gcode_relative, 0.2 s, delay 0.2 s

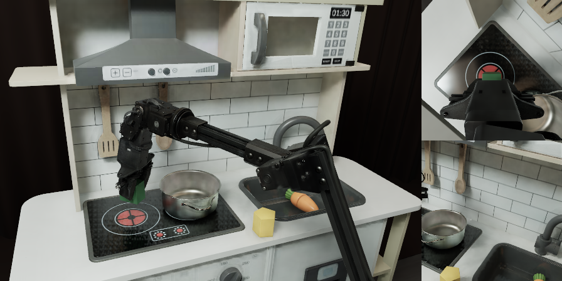R 384 220 126, 19 15 -97, 66 -75 1, 26. Camera -191 332 455, 84 -39 -38, -41 -91 3

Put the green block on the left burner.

G91 G1 X0.3 Y0.6 Z-0.5 A0.0 B0.0 C0.0 S0.0
